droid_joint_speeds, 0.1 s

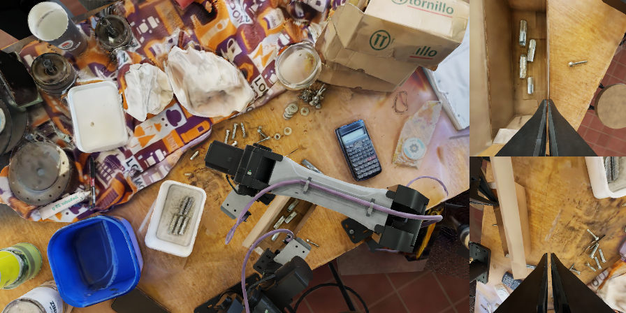R joints 40 113 95 -81 -14 -73, 234 20 140, -26 9 -96, 90 38 -20, 4. L joints -75 51 20 -37 0 -9, 47 48 55, 9 -37 -92, -92 -39 6, 2. Camera 302 45 948, 3 -2 -100, -51 -86 0

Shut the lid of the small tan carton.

[-0.04, 0.45, -0.05, 0.08, -0.08, -0.11, 0.96, 0.00, 0.00, 0.00, 0.00, 0.00, 0.00, 1.00]
